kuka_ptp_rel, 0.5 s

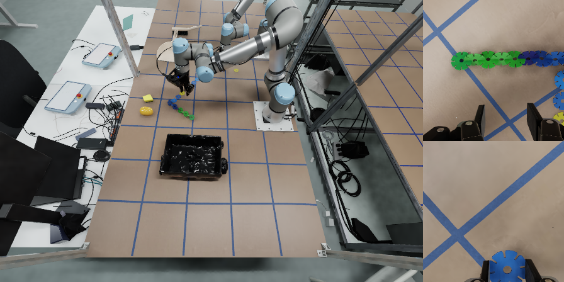R joints 116 -79 127 -138 -90 -24, 342 -55 47, 0 0 -100, 77 -63 0, 38. L joints -82 -106 -98 -64 92 -45, 596 333 175, 0 0 -100, 82 -57 0, 44. Camera 460 1130 1018, -3 -48 -88, -100 -1 5

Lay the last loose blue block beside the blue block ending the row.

R: PTP_REL {A1 -9.50, A2 1.37, A3 1.49, A4 -3.15, A5 0.04, A6 -12.18}
R: GRIP(35.6)
L: GRIP(43.8)
